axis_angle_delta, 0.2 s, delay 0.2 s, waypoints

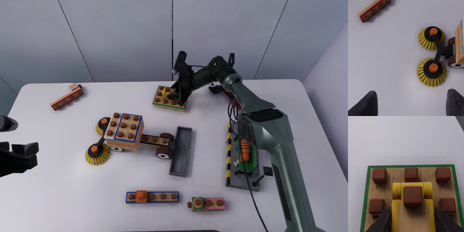R 543 -34 50, 16 68 -72, 97 -25 -2, 31. L 210 295 277, 70 -5 -72, -5 -100 2, 59. Camera 2 -33 704, 55 -1 -83, -2 -100 0

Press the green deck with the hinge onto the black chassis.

right position: -2.4 1.1 6.4; rotation: 0.37 -0.92 0.16 1.3; gripper: 0.1
left position: 0.0 0.0 0.0; rotation: 0.65 0.74 -0.17 0.6; gripper: 5.9
